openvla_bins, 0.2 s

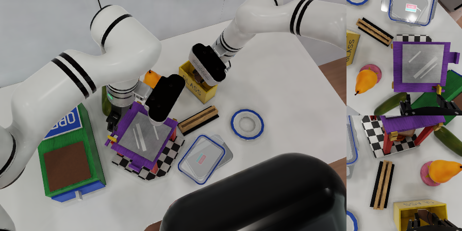R 81 -122 799, -26 24 93, -61 -79 4, 32. L -125 -1 647, -19 32 93, -46 81 -37, 62. Camera 767, 0 -41 -91

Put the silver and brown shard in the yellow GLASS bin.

128 134 140 128 128 128 89 128 128 128 128 128 128 252
